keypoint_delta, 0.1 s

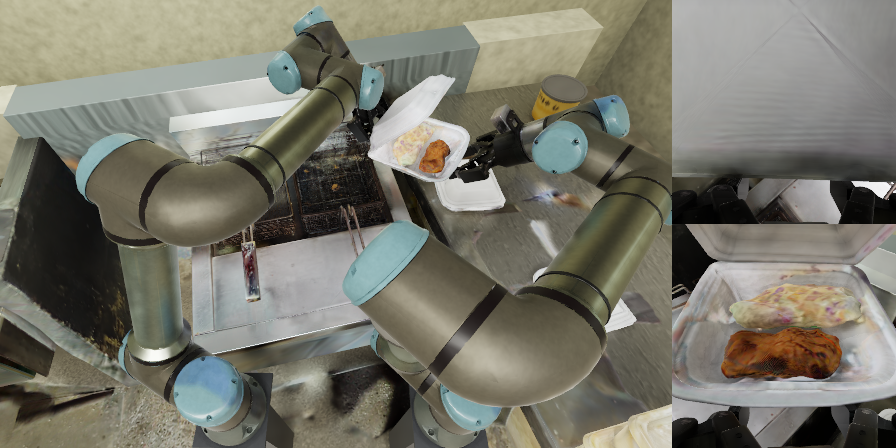R 266 653 615, -61 71 35, 49 0 87, 69. L 112 656 703, 56 77 -32, -50 0 -87, 69. Camera 982, -1 82 57, 100 1 0

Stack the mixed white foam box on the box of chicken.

R513510512497500489496501500 L507510502504500498503500508
